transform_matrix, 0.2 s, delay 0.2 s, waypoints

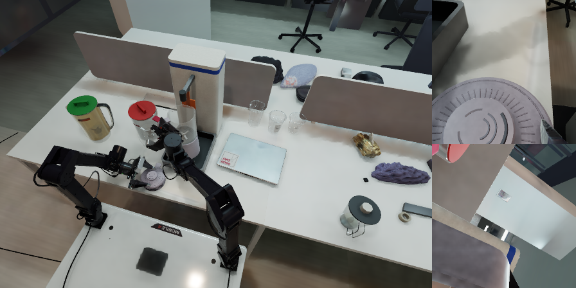R 375 88 329, 80 60 3, -35 43 83, 24. L 246 150 54, 16 -89 -43, -98 -17 0, 87. Camera -210 -290 1056, 58 15 -80, 27 -96 1
right matrix: -0.487 -0.350 0.800 0.375 0.679 0.425 0.599 0.088 -0.550 0.835 0.031 0.329; gripper: 0.024
left matrix: 0.072 -0.985 0.159 0.246 -0.424 -0.175 -0.889 0.150 0.903 -0.003 -0.430 0.054; gripper: 0.087

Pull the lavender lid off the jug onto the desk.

right matrix: -0.443 -0.352 0.824 0.401 0.706 0.430 0.563 0.090 -0.553 0.831 0.059 0.339; gripper: 0.000
left matrix: 0.071 -0.985 0.158 0.246 -0.416 -0.173 -0.893 0.150 0.906 -0.002 -0.422 0.054
